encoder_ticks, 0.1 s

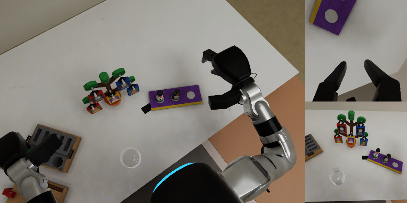R joints 8 -53 -27 -16 -34 0 10, 307 -330 123, 45 -16 -88, 89 16 43, 37, tips -4 75 146, 1 128 143, -47 55 75. L joints -54 61 -32 33 30 12 -24, 392 336 70, -9 15 -98, 100 -1 -9, 27, tips 12 84 134, 13 129 132, 55 59 66. Camera 116 21 765, 28 -17 -95, -54 -84 -1
2144,1448,1738,1870,1666,2045,2160,37,-4,75,146,1,128,143,-47,55,75,1433,2740,1681,2422,2389,2187,1775,27,12,84,134,13,129,132,55,59,66

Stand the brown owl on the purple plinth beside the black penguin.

2210,1445,1683,1837,1702,1918,2111,45,-4,75,146,1,128,143,-47,55,75,1397,2788,1688,2371,2376,2200,1701,18,12,84,134,13,129,132,55,59,66
